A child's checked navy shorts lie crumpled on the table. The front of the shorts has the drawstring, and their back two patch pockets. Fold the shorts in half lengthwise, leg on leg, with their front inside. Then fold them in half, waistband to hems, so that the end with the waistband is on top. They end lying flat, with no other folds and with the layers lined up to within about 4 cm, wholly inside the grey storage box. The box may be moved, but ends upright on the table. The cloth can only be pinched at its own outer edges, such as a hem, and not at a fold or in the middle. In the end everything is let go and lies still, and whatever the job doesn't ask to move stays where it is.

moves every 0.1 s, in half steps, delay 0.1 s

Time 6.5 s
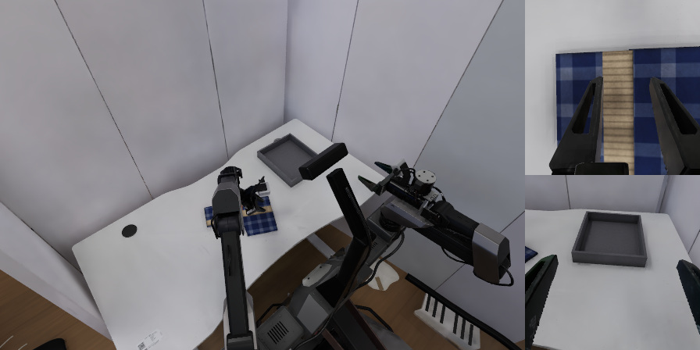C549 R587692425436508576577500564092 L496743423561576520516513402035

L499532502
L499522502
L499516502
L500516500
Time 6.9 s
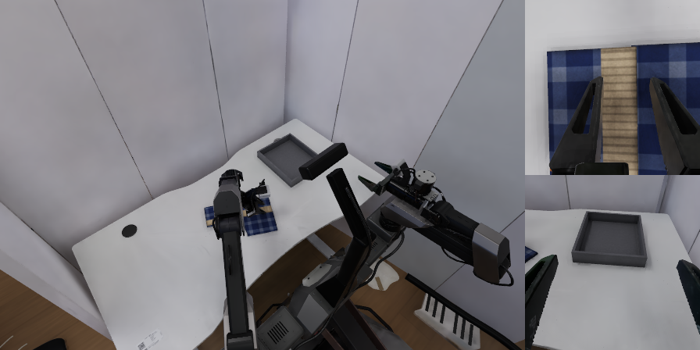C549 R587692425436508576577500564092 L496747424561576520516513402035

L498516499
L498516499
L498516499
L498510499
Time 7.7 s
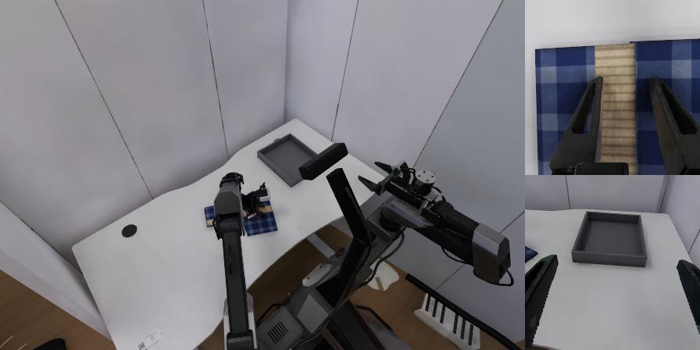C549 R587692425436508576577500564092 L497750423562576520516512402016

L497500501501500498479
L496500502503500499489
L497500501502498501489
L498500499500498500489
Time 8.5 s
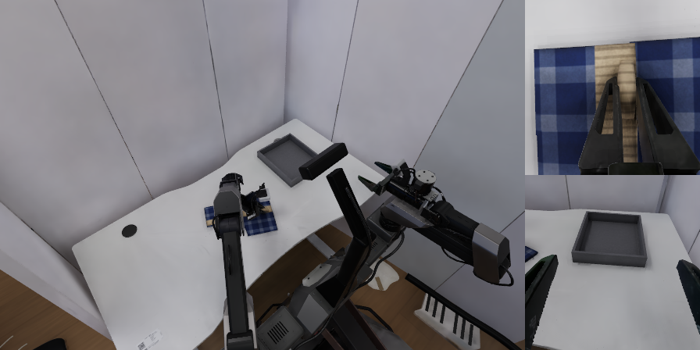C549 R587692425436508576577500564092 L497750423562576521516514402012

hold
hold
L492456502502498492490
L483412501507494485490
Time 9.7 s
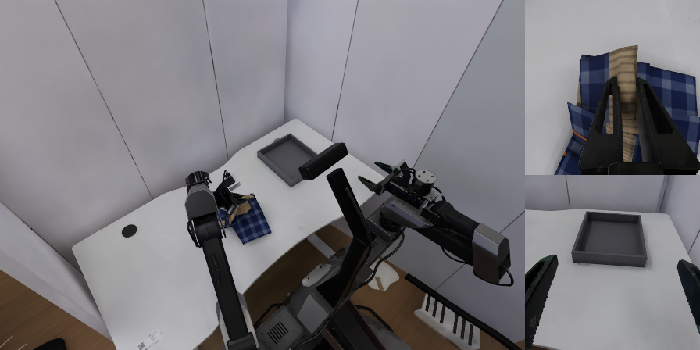C549 R587692425436508576577500564092 L474715415572550548555501417011

L424412460505466477490
L425410458506466478490
L423412457506466478490
L424412456508466479490
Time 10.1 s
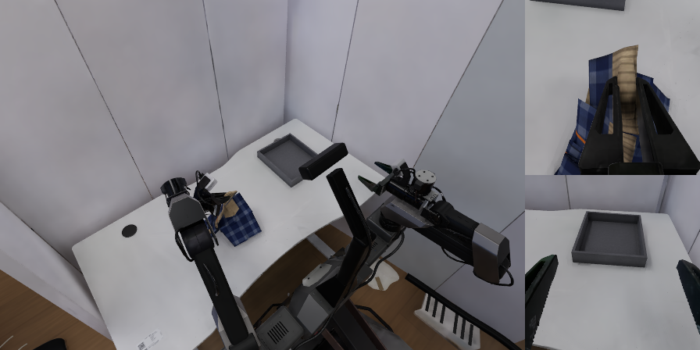C549 R587692425436508576577500564092 L462702408568539563571491430011

L422412455508466479490
L422410452510466480490
L420410451510466480490
L421410449510466480490
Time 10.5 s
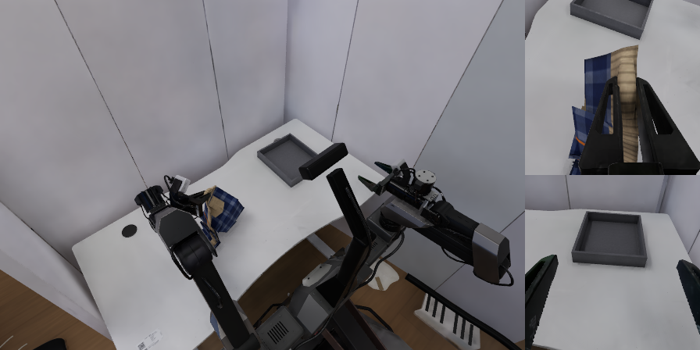C549 R587692425436508576577500564092 L447687400556526578583479448011

L420412446510466483490
L421412445510466483490
L420412444510466483490
L421414442510466483490
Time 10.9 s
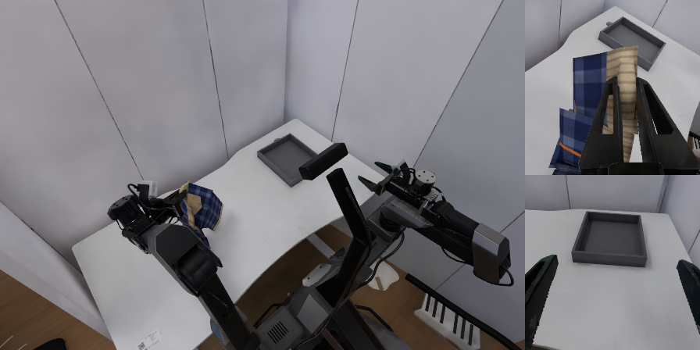C549 R587692425436508576577500564092 L429670390537513592588464470011

L420416439508468484490
L421418437508468484490
L420420439507466481490
L423420439508466484490
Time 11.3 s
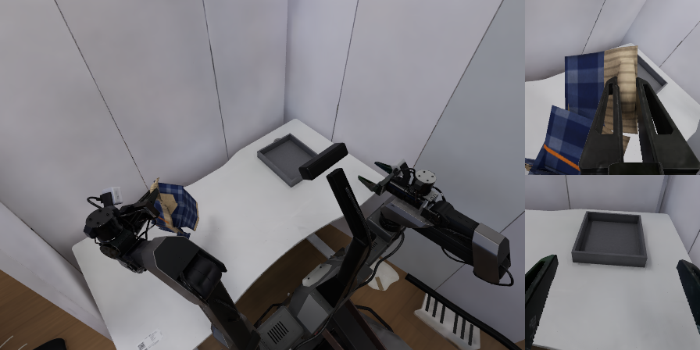C549 R587692425436508576577500564092 L414655379517506598585449488011

L423424439507468481490
L423422439507468481490
L424426440507468481490
L426428441505468480490
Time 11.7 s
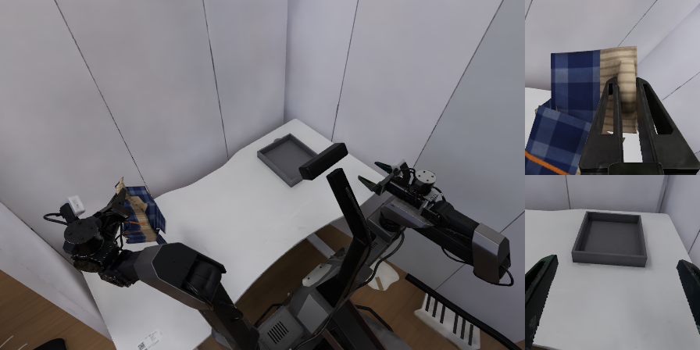C549 R587692425436508576577500564092 L401643369499501600577436502011

L456456461504482490490
L482482484501494498490
L497498498
hold
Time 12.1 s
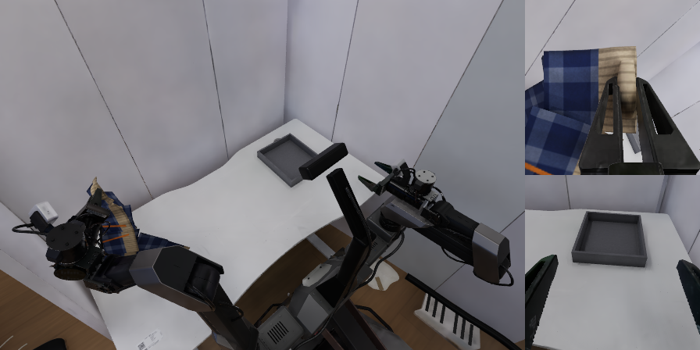C549 R587692425436508576577500564092 L396637364490499600574433507011

hold
hold
hold
hold
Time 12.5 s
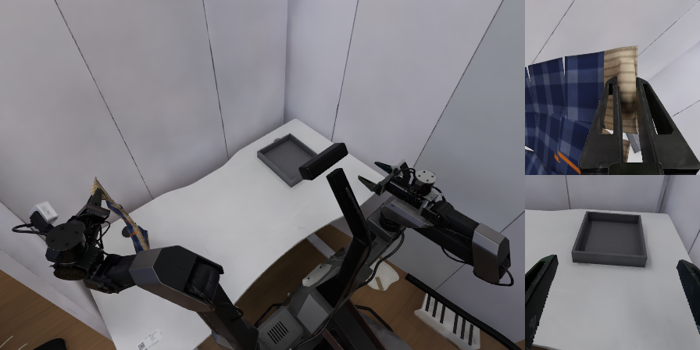C549 R587692425436508576577500564092 L396637364490500600574433507011

hold
hold
hold
hold
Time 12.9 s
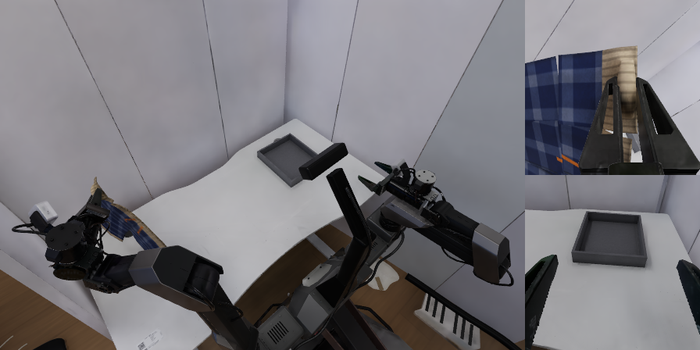C549 R587692425436508576577500564092 L396637364491500600574433507011

hold
hold
hold
hold
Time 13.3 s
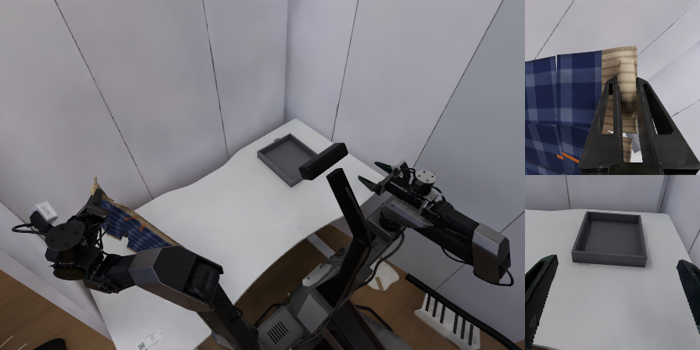C549 R587692425436508576577500564092 L396637364491500600574433507011

hold
hold
hold
hold
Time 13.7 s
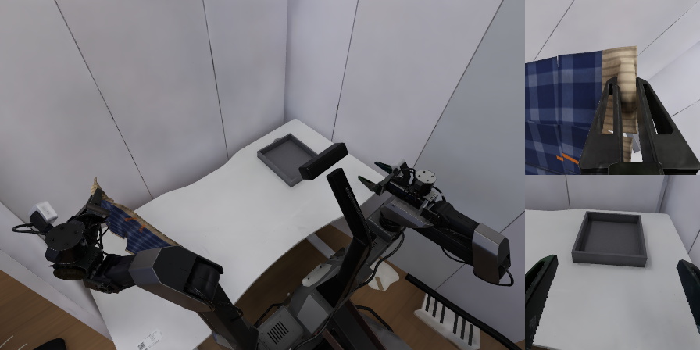C549 R587692425436508576577500564092 L396637364491500600574433507011

hold
hold
hold
hold
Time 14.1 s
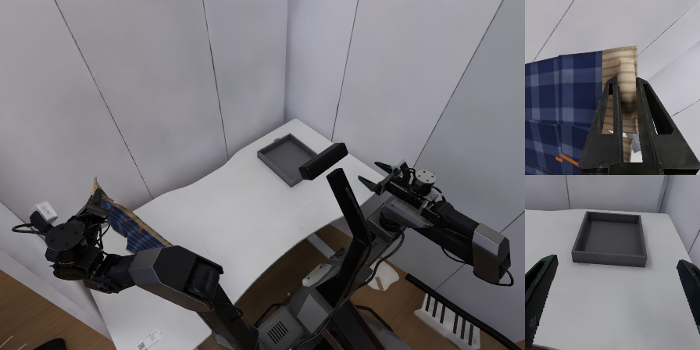C549 R587692425436508576577500564092 L396637364491500600574433507011

hold
hold
hold
hold
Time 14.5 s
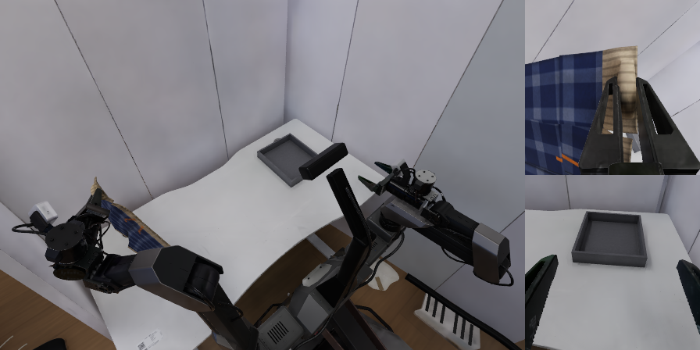C549 R587692425436508576577500564092 L396637364491500600574433507011

hold
hold
hold
hold
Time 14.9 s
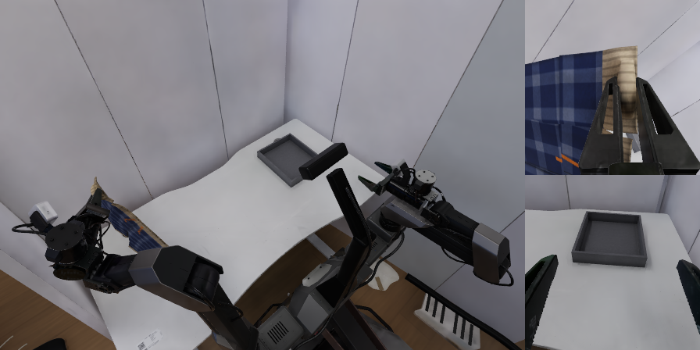C549 R587692425436508576577500564092 L396637364491500600574433507011

hold
L518518516499504502490
L536538529498510503490
L549550539497514501490
L552546541497514501490
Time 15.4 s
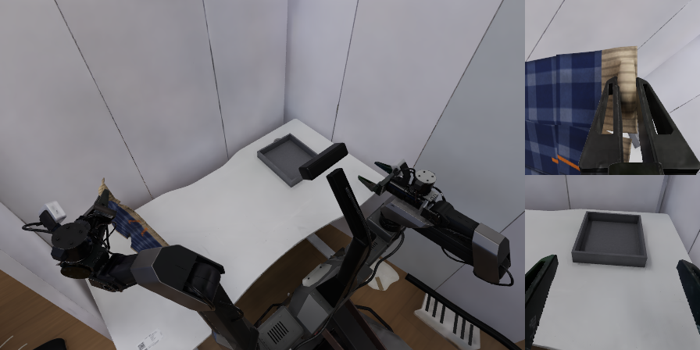C549 R587692425436508576577500564092 L401645369497502600574433504011

L554544542498514503490
L555544541498516503490
L554544538497516501490
L552544537498516499490
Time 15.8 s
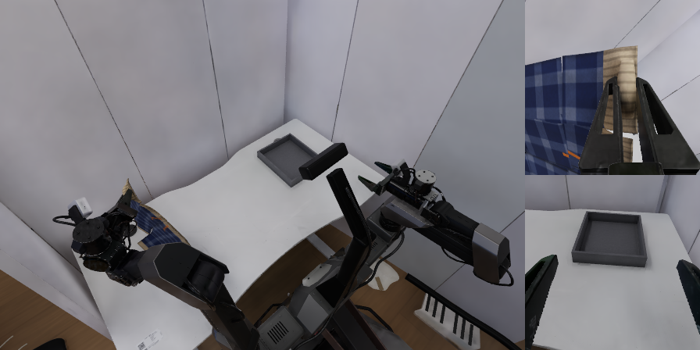C549 R587692425436508576577500564092 L410654376506503600575434497011

L554546538498518499490
L554550538501518498490
L552552537499518497490
L554556535499520494490
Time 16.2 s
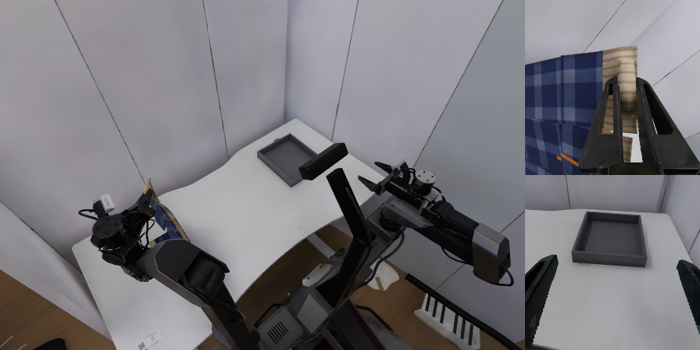C549 R587692425436508576577500564092 L419661382516503599575434490011

L555554536499520494490
L555554533499520494490
L557554533499520494490
L560552532498520496490
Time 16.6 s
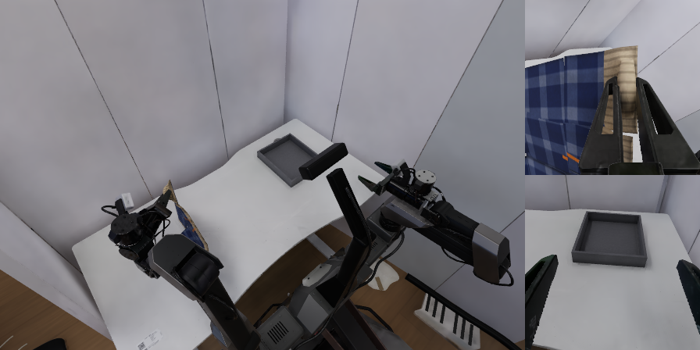C549 R587692425436508576577500564092 L430671389530503595571433480011

L561552530496520495490
L562548529497520498490
L565548528497518498490
L565546528497518498490
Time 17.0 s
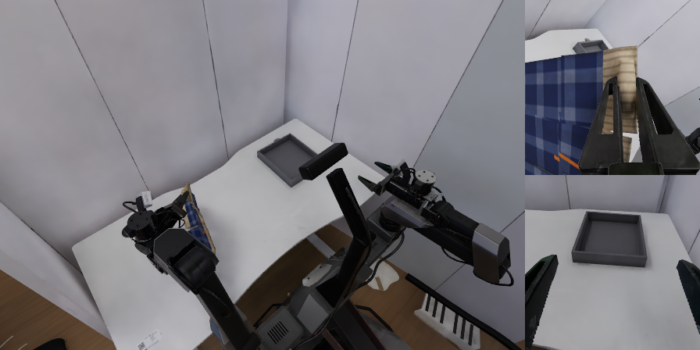C549 R587692425436508576577500564092 L440678393540504592568431474011

L567546529496516500490
L567544529494516501490
L566542526493516500490
L564542525493514500490
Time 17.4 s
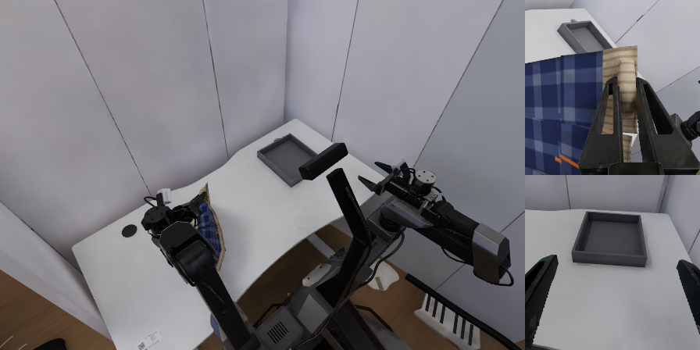C549 R587692425436508576577500564092 L453687399550507586566432468011

L567544525494514501490
L565544524494514501490
L565548524492514502490
L565550524492514502490
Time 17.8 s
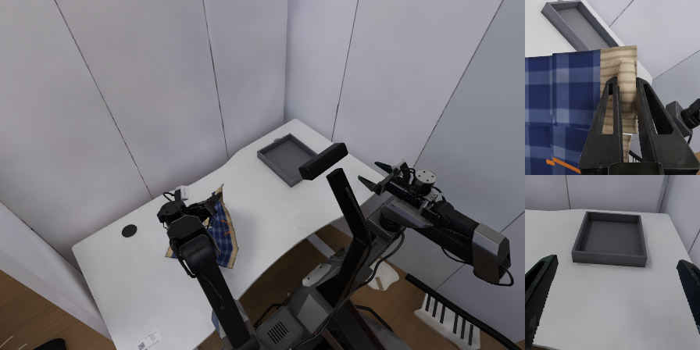C549 R587692425436508576577500564092 L462694403556511582565432465011

L564548523492514502490
L562550522491512506490
L562552522492512509490
L561548519491512506490
